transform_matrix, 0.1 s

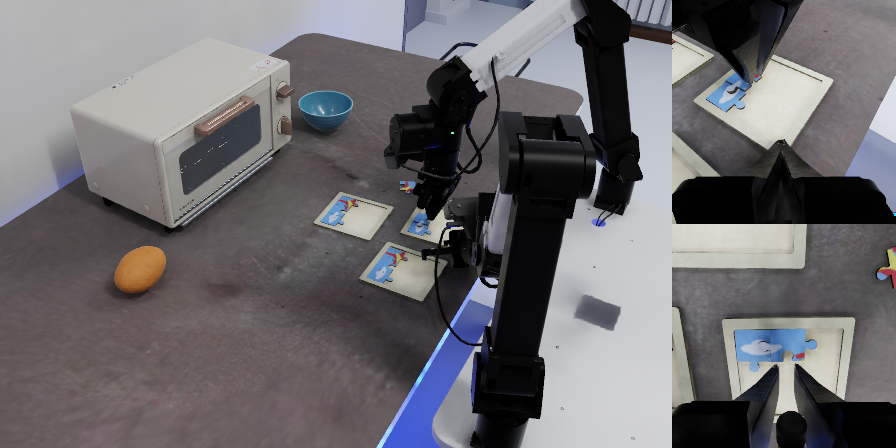R 259 -69 26, 4 -1 -100, 7 -100 1, 13. L 185 -23 14, 51 -65 -57, -79 -62 0, 0. Camera -95 876 758, 40 -69 -61, -86 -51 0
right matrix: 0.997 0.065 0.041 0.259 0.066 -0.998 -0.009 -0.069 0.040 0.012 -0.999 0.026; gripper: 0.013
left matrix: 0.354 -0.786 0.507 0.185 -0.446 -0.619 -0.647 -0.023 0.822 0.003 -0.569 0.014; gripper: 0.000

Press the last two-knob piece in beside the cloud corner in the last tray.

right matrix: 0.997 0.075 -0.017 0.255 0.074 -0.997 -0.009 -0.070 -0.018 0.008 -1.000 0.025; gripper: 0.012
left matrix: 0.353 -0.785 0.509 0.185 -0.446 -0.620 -0.646 -0.023 0.822 0.001 -0.569 0.014
